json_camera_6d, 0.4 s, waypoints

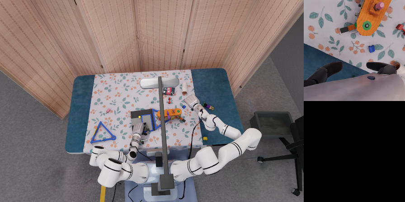R 275 38 1300, 2 45 89, -50 -77 40, 44, tips -9 93 126, -21 128 150, -26 82 95, -39 82 75, -56 86 66. L -32 227 1390, 83 15 54, -14 -88 46, 17, tips 14 95 112, 38 119 138, 39 81 90, 54 82 79, 65 87 60. Camera 1359, -2 -46 -89
{"right": {"position": [0.275, 0.038, 1.300], "rotation": [-0.867, 0.452, -0.210, -0.498, -0.769, 0.401], "gripper": 0.044, "thumb": [-0.009, 0.093, 0.126], "index": [-0.021, 0.128, 0.150], "middle": [-0.026, 0.082, 0.095], "ring": [-0.039, 0.082, 0.075], "little": [-0.056, 0.086, 0.066]}, "left": {"position": [-0.032, 0.227, 1.390], "rotation": [-0.539, 0.457, 0.707, -0.138, -0.876, 0.462], "gripper": 0.017, "thumb": [0.014, 0.095, 0.112], "index": [0.038, 0.119, 0.138], "middle": [0.039, 0.081, 0.090], "ring": [0.054, 0.082, 0.079], "little": [0.065, 0.087, 0.060]}}

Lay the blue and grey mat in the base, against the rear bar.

{"right": {"position": [0.274, 0.038, 1.300], "rotation": [-0.867, 0.452, -0.209, -0.498, -0.769, 0.400], "gripper": 0.050, "thumb": [-0.009, 0.093, 0.126], "index": [-0.021, 0.128, 0.150], "middle": [-0.026, 0.082, 0.095], "ring": [-0.039, 0.082, 0.075], "little": [-0.056, 0.086, 0.066]}, "left": {"position": [-0.032, 0.227, 1.390], "rotation": [-0.539, 0.458, 0.707, -0.138, -0.876, 0.462], "gripper": 0.018, "thumb": [0.014, 0.095, 0.112], "index": [0.038, 0.119, 0.138], "middle": [0.039, 0.081, 0.090], "ring": [0.054, 0.082, 0.079], "little": [0.065, 0.087, 0.060]}}
